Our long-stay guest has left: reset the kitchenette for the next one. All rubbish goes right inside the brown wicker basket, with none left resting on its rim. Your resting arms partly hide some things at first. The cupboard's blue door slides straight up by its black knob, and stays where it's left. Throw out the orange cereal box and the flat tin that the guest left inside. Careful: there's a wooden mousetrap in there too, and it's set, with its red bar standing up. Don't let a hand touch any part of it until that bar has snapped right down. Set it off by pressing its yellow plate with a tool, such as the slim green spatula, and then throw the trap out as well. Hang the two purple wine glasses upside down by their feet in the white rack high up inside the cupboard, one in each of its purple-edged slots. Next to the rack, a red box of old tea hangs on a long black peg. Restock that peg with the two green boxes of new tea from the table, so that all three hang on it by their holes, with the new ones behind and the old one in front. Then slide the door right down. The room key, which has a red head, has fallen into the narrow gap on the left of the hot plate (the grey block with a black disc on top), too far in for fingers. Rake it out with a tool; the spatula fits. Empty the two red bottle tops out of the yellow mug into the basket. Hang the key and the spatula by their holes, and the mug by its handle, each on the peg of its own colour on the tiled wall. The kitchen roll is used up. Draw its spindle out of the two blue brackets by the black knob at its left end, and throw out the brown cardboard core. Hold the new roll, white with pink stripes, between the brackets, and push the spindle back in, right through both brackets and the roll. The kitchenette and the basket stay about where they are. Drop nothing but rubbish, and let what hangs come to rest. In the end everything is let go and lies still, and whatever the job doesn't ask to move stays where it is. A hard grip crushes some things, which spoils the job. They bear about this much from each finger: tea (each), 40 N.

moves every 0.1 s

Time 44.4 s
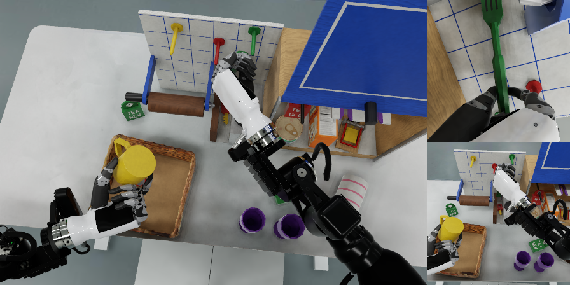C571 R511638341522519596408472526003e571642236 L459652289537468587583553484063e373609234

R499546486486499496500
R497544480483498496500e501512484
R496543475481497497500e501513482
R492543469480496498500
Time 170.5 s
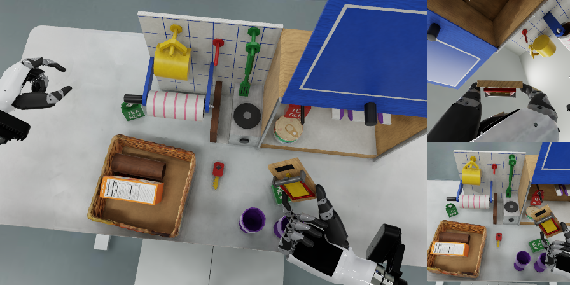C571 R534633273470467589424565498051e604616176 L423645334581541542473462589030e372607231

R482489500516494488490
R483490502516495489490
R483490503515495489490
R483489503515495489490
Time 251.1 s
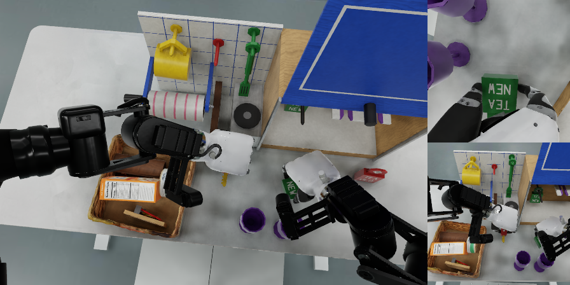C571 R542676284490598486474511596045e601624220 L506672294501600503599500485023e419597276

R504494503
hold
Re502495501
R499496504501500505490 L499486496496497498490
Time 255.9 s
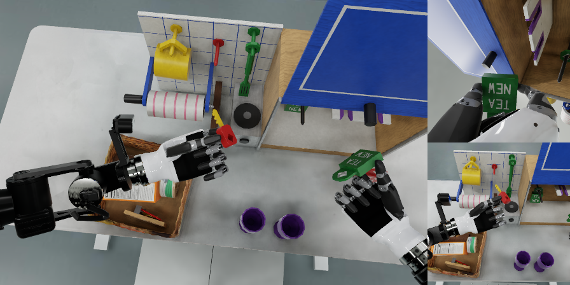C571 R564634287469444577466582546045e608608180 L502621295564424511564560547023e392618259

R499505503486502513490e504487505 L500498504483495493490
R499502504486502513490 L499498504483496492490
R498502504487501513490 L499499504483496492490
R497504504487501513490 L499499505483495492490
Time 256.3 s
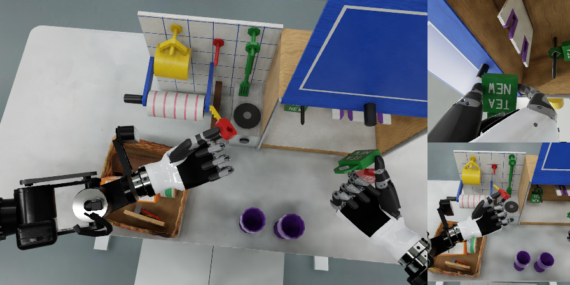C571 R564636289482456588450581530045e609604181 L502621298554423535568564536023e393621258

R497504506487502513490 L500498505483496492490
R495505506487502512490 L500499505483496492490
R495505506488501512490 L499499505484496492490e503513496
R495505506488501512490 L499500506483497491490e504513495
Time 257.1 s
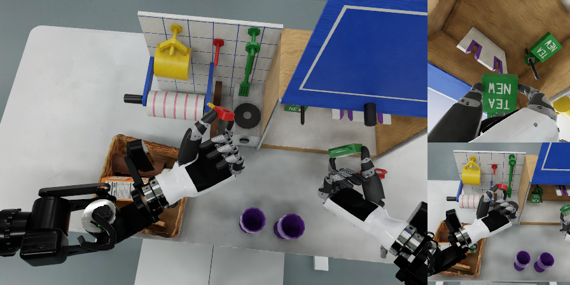C571 R560643294500489599423563507045e609611186 L501621304531441575581557511023e396629256

R488511511489503515490 L499501508484497490490
R487511511491503514490 L499501509484497490490
R487512511492503513490 L499502510484498489490
R486513510493503512490 L498502511484498489490
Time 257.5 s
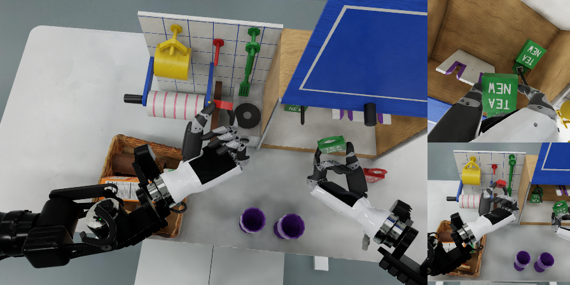C571 R556649298506504600412548504045e607619190 L501622308521458588589546501023e399632256

R486512509495503512490 L498503512484497489490
R486511508496503511490 L498504513485497488490
R487511508497503509490e493515509 L498506514485497488490
R487511507498503509490e493514509 L497507516485497489490
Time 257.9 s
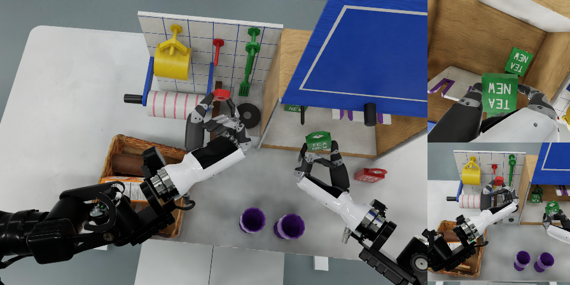C571 R551654302510510599406535506045e604627194 L501624313512477597595530495023e402636256

R488509508499503509490 L498508516486497488490
R487510507499503509490 L497510519486496488490
R487511507499504508490 L497513522485496488490
R491507504500502505490 L497507514492497493490
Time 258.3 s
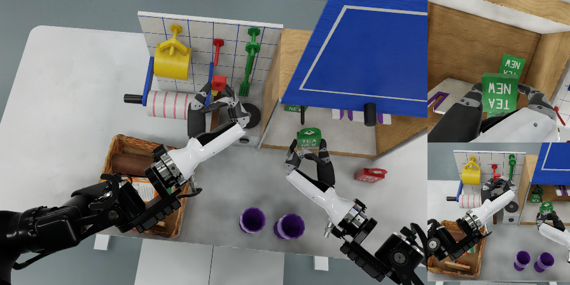C571 R547658304514513598404525511045e600633196 L500628320506496600599513495023e406639255

R492505503500501504490 L498507511495497495490
R492507503500502505490 L498509513494497495490
R491507503500502505490 L497509514494496495490
R493506502500502504490 L498507511495497496490
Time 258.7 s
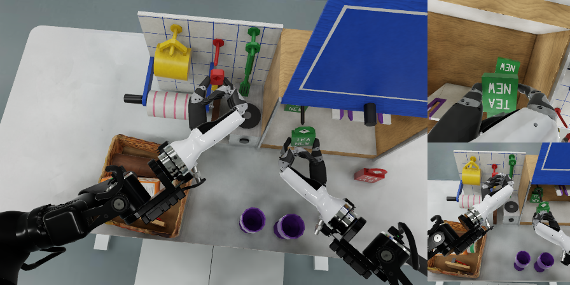C571 R545660306517513598403519514045e597637196 L500631325502503600600506498023e409641255

R496503500 L498506509497498498490
R497502499 L498505507498498499490
R498501499 L498505506498498499490
R498501499 L499504506498498499490
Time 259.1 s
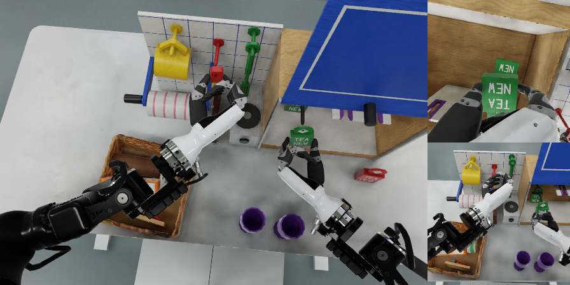C571 R545661306517513598403518515045e596638196 L500633327500506600600504500023e410642255

L498504506498497499490
L498503506499498499490
L499503506499498499490
L499502504
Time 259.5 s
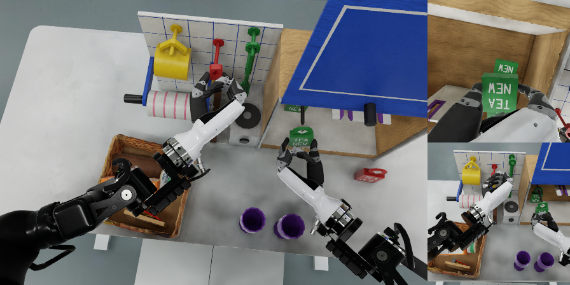C571 R544661306517513598403518514045e596638196 L499634329497508600600503502023e411643255

hold
L498501501
L498501501
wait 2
L499501504
L499501506
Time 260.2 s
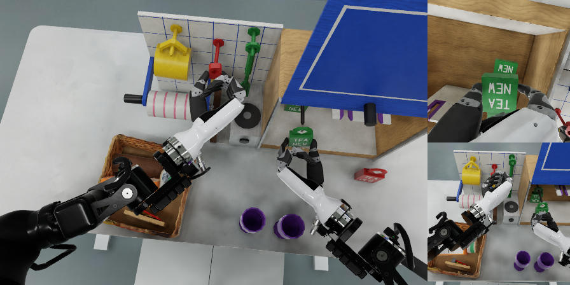C571 R544661306517513598403518514045e596638196 L499634330497508600600503503023e412643255

L500500506501500499490
L500500506
L501501507
L500501506
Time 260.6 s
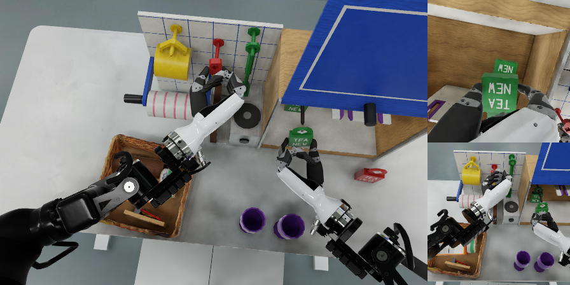C571 R544661306517513598403518514045e596638196 L499634333497507600600502503023e413643255

L500502506
L501502507
L501501507
L500501507
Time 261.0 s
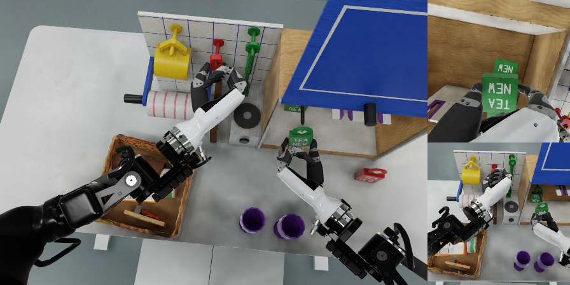C571 R544661306517513598403518514045e596638196 L500635335497507600600502503023e414642256

L500501507
L501501506
L501501506
L501501507
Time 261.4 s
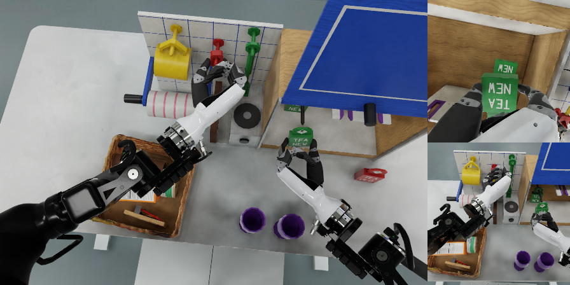C571 R544661306517513598403518514045e596638196 L500635338497507600600502503023e414642257

L501500506
L501500503
hold
hold
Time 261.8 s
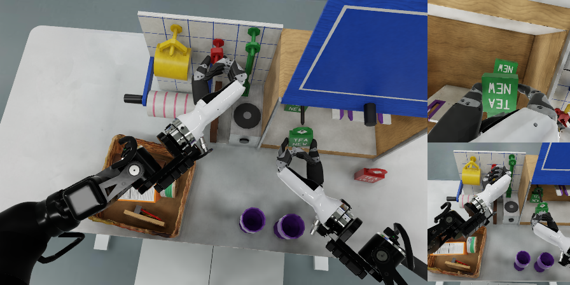C571 R544661306517513598403518514045e596638197 L500635339496507600600502503023e415642258

hold
R501500503
R501500505
R502499506
R501499505
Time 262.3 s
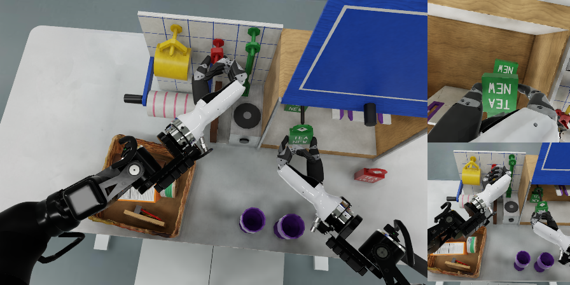C571 R544661307517513598403518514045e596638198 L500635339496508600600502503023e415642258

R501500505
R501500506
R502500507
R501500505
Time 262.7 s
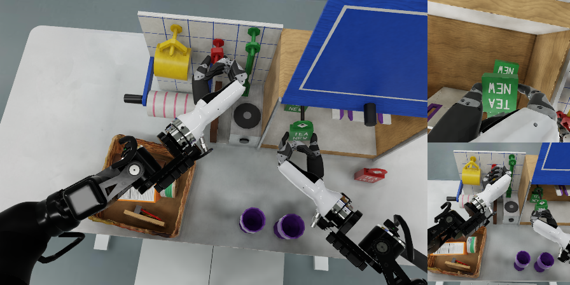C571 R545661309517513598403518514045e596639199 L500635339497508600600502503023e415642258

R501500505
R501501506
R502501507
R501500505
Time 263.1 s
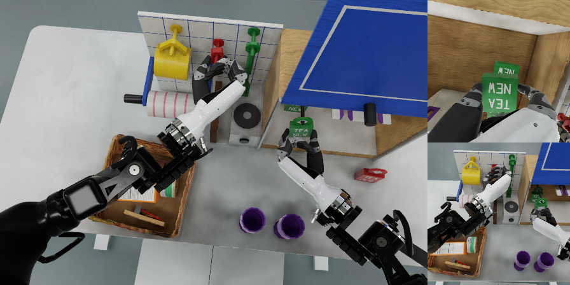C571 R545661311517513598403518514045e595639201 L500635339497508600600502503023e415642258

R501500505
R501500506
R501500506
R501500505
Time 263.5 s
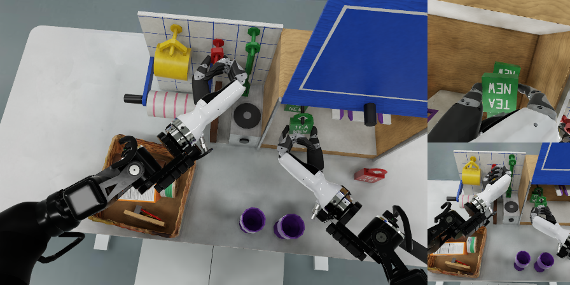C571 R545661313517513598403518514045e595639203 L500635339497508600600502503023e415642258

R501500505
R501500506
R501500506
R501500505
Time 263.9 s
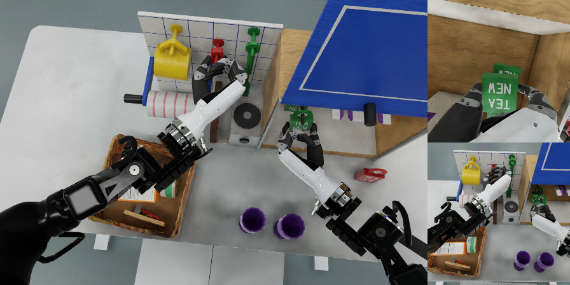C571 R545661315517513598403518514045e594640204 L500635339497508600600502503023e415642258

R501500505
R501500506
R501500507
R501500505
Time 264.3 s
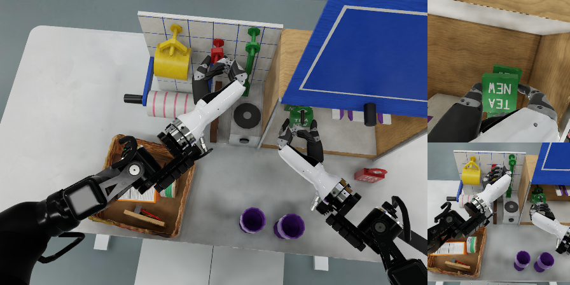C571 R546662317517513598403518514045e594640206 L500635339497508600600502503023e415642258

R501500505
R501500506
R501500507
R501500505
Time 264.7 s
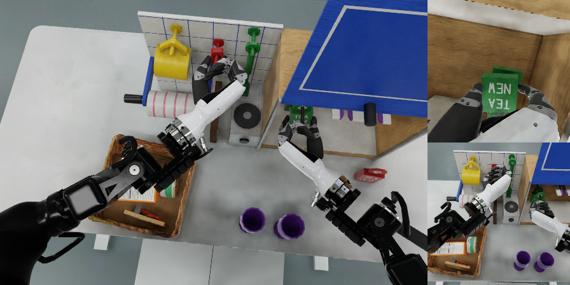C571 R546662319517513598403518514045e593640208 L500635339497508600600502503023e415642258

R501500502
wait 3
R500501501 L500501500
R500502501 L500502500
R500501500499499500516 L499502500500500500516
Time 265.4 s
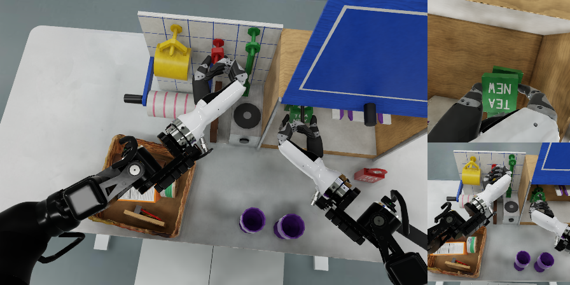C571 R546662320516513598403517514045e593640208 L500635339497507600600501503023e415642258

R500501500499499500516 L499502500500500501516
R501501500500500499513 L499502501500500501512
R501501500500501500505 L499502501500500500505
L498501501
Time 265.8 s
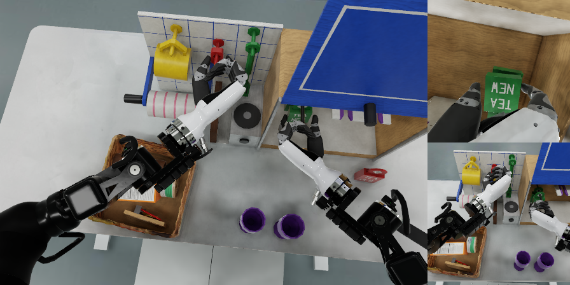C571 R546662320516514598403518514052e593640208 L500635339497507600600502503030e415642257

hold
hold
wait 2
R499498488 L500500494
R497497477 L501499487
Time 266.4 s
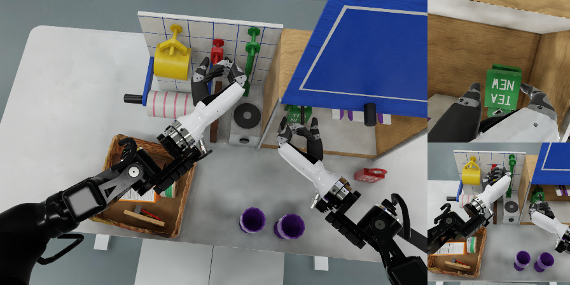C571 R545661317516513598402517514052e594640206 L500635337497507600600502503030e414642257

R505498476498499500500 L502499481
R513498481496499501500 L501499480
R523498482494499503500 L501500488
R528498479492499504500 L501501496
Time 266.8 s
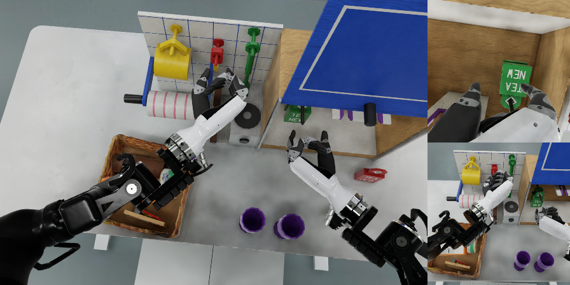C571 R551659308514521597401513511052e599635198 L500635332497507600600502503030e413643255

R520500487495500501500
R519501485496501500505
R524500480494502502505
R527502477493503501500
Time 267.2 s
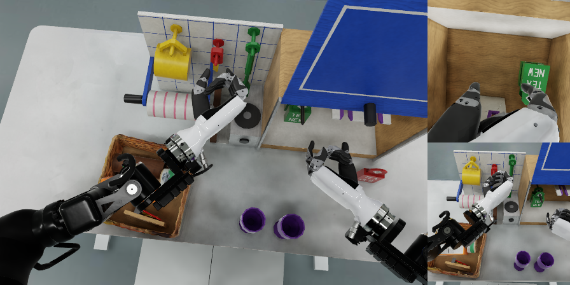C571 R560658302515528595401510513054e603627192 L500635331497507600600502503030e413643255

R525505475494504500506
R524508472495504500506e510470479
R524510472494505500500e508470481
R525512473494505498500
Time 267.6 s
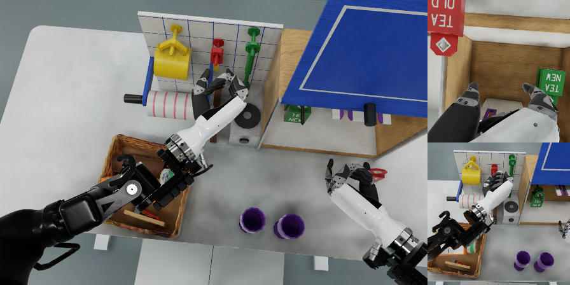C571 R569660292521534592402510519058e606617184 L500635331497507600600502503030e413643255

R523514473495504498500
R517513480496503499500
R518515485496503500500
R520516489497504501500
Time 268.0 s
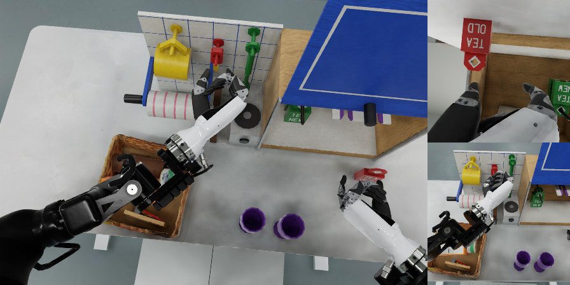C571 R576665284525539589403511523058e607611179 L500635331497507600600502503030e413643255

R519517490497503500500
R513513492498502501500
R511510497498502501500
R509509501499502502500
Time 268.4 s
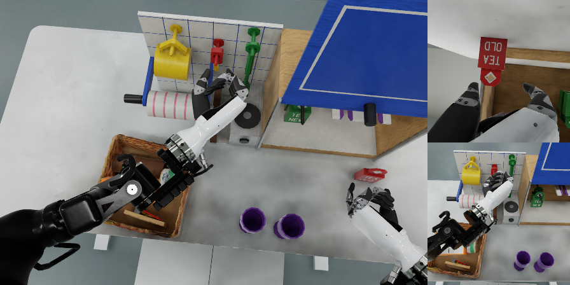C571 R582670282528542586404510526058e606611178 L500635331497507600600502503030e413643255

R507507504e497511499
R505505504500502501500
R505504503
R505503503
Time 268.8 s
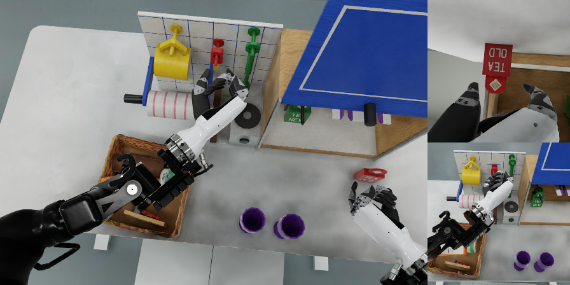C571 R584672283529543586404509528058e606614178 L500635331497507600600502503030e413643255

R504503503500501501500
R503502503
R503503502501501501500
R502502502
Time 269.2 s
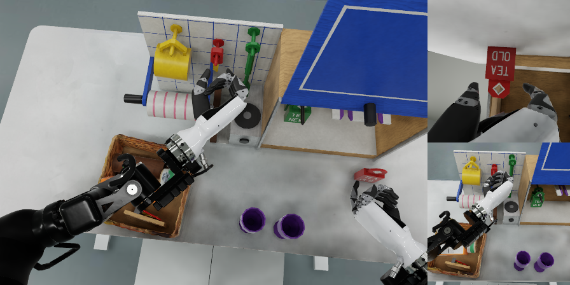C571 R586674284530543585405508530058e605616179 L500635331497507600600502503030e413643255

hold
hold
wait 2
R502502506
R503505512
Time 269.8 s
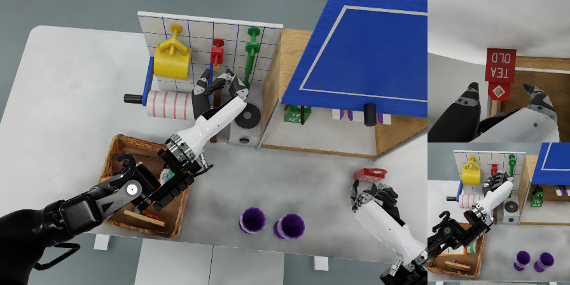C571 R586675285530543585405508529058e605618180 L500635331497507600600502503030e413643255

R504504515
R504503515
R504503513
R503503512
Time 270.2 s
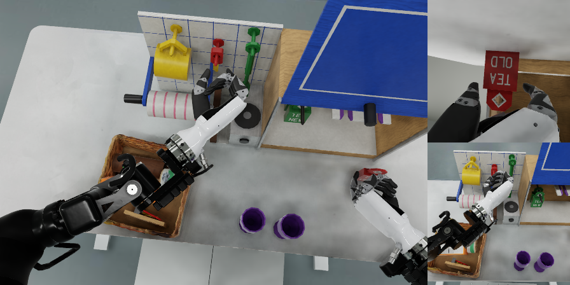C571 R588677290530543585405508529058e604621183 L500635331497507600600502503030e413643255

R501501507500500500460
R500499503500500500460e502498505
R500500501500500500460
R501499501500500500460
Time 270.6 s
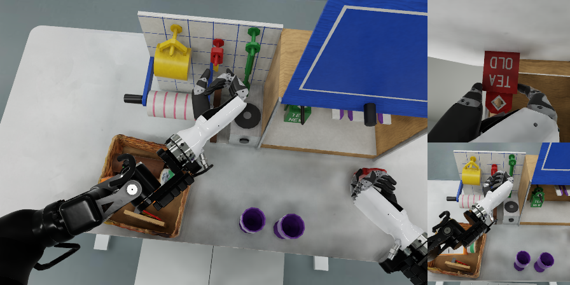C571 R588677291530543585405508529045e605622185 L500635331497507600600502503030e413643255

R501499500500500500460
R501488500
R500477500
R501471499
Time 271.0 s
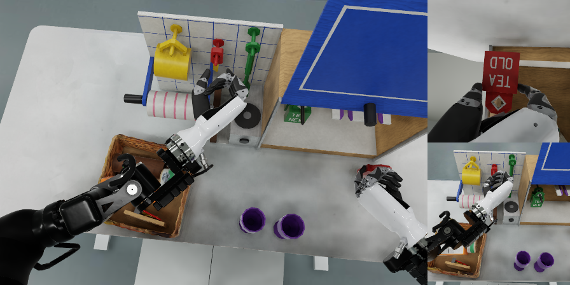C571 R588670292529543586405507530045e606618184 L500635331497507600600502503030e413643255

R501471498
R501483498
R501497498
R501502499
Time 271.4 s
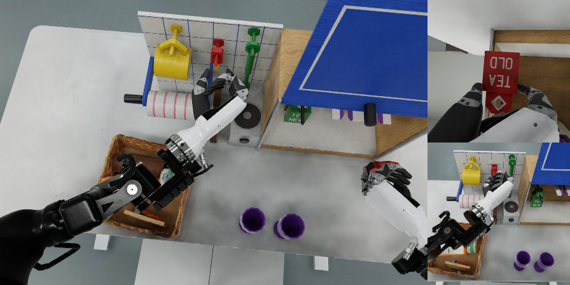C571 R588664292529543586405507529045e608612183 L500635331497507600600502503030e413643255

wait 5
R487494501
R474489503500499499490
R466486506501496499490
R466485509501496499490
